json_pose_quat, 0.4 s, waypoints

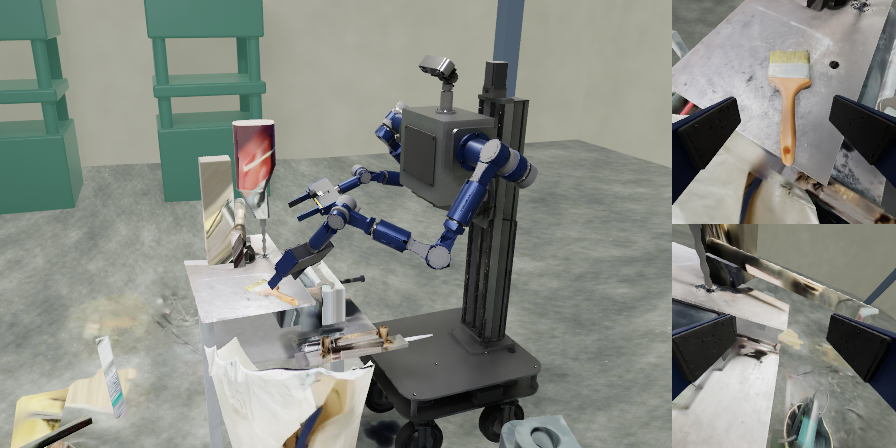R 394 -402 259, 93 -1 -36, 10 -95 29, 86. L 591 142 243, 34 -56 -75, -86 -50 -2, 86. Camera 982 1680 993, -32 -88 -34, -94 34 0
{"right": {"position": [0.394, -0.402, 0.259], "rotation": [0.093, 0.813, 0.126, 0.560], "gripper": 0.086}, "left": {"position": [0.591, 0.142, 0.243], "rotation": [0.166, 0.810, -0.470, 0.309], "gripper": 0.086}}

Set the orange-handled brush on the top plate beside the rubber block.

{"right": {"position": [0.394, -0.401, 0.259], "rotation": [0.093, 0.814, 0.126, 0.560]}, "left": {"position": [0.599, 0.125, 0.248], "rotation": [0.174, 0.801, -0.491, 0.296]}}
